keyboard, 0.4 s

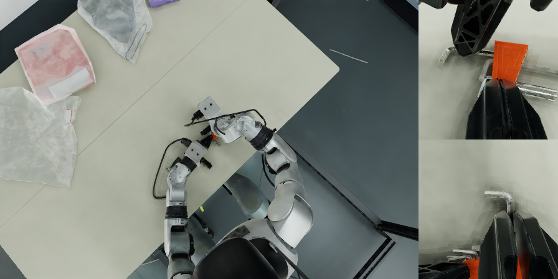R 1 887 190, -25 91 34, 79 0 61, 4. L -9 888 136, 58 32 75, 79 1 -62, 0. Camera 900, -1 99 15, 100 1 0

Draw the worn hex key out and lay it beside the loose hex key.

R> a16 w21 x4 L> d1
